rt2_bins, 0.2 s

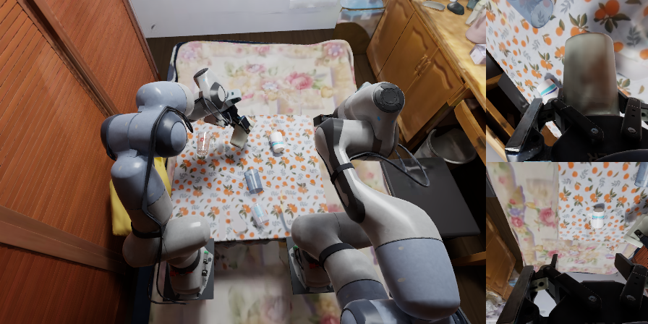R 355 -301 388, 49 2 -87, -3 100 0, 88. L 541 4 120, -19 -44 -88, 59 66 -46, 77. Camera -186 16 1102, 49 0 -87, -5 -100 -2

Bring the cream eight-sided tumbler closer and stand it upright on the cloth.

0 128 128 128 128 128 128 0 120 123 128 109 120 107 148
